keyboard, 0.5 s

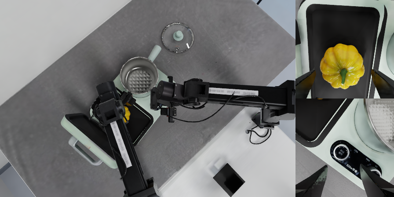R 65 787 121, -31 95 1, 3 -1 100, 50. L -111 792 75, -6 100 7, 58 -2 82, 87. Camera 909, 0 99 17, 100 0 0

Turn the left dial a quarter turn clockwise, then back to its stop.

R> d1 r1 s2 q1 x1 L> a7 r29 w6 i4 j2
